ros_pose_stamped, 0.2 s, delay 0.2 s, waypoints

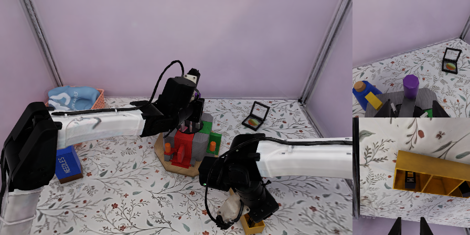R 143 -195 101, 16 -37 -92, 91 41 0, 21. L 432 -33 230, 85 -38 -35, -41 -91 0, 50. Camera -171 12 679, 76 2 -65, 2 -100 0
right_pose: {position: {x: 0.1426, y: -0.1946, z: 0.1006}, orientation: {x: 0.532, y: 0.821, z: -0.114, w: 0.172}}
right_gripper: {position: 0.0214}
left_pose: {position: {x: 0.4323, y: -0.0329, z: 0.2297}, orientation: {x: 0.804, y: -0.171, z: 0.557, w: 0.118}}
left_gripper: {position: 0.0496}

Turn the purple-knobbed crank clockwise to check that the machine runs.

right_pose: {position: {x: 0.1428, y: -0.1942, z: 0.1005}, orientation: {x: 0.531, y: 0.821, z: -0.120, w: 0.170}}
right_gripper: {position: 0.0213}
left_pose: {position: {x: 0.4622, y: -0.0464, z: 0.2216}, orientation: {x: 0.804, y: -0.170, z: 0.558, w: 0.117}}
left_gripper: {position: 0.0500}
